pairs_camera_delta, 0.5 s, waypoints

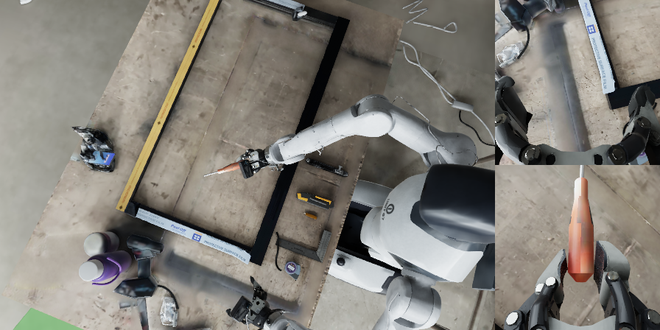R -27 -2 1361, -77 24 59, -35 -93 -7, 32. L -29 442 1131, -69 -34 64, 56 -81 18, 120. Camera 1451, 0 -18 -98

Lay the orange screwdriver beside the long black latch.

R: position x=+179 y=+31 z=-25 rotation rx=-5.7 ry=+18.9 rz=+14.7 grip=-32 | L: position x=+0 y=+0 z=+0
